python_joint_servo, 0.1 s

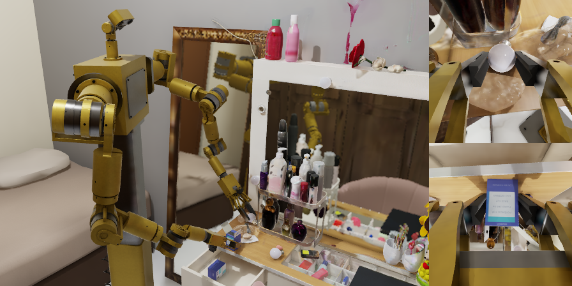R joints -98 89 86 -64 78 29 80, 415 -40 143, 47 68 -56, -82 57 -1, 46. L joints 11 101 117 -85 22 57 153, 488 178 143, 59 -41 -69, -58 -82 0, 40. Camera 479 -1436 1104, -9 93 -34, 99 10 0
right.servo_j([-1.717, 1.556, 1.493, -1.118, 1.364, 0.500, 1.400])
right.gripper.move(0.046)
left.servo_j([0.190, 1.763, 2.037, -1.486, 0.383, 0.998, 2.671])
left.gripper.move(0.040)

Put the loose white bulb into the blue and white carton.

right.gripper.move(0.042)
left.servo_j([0.114, 1.784, 2.053, -1.631, 0.400, 1.074, 2.667])
left.gripper.move(0.034)
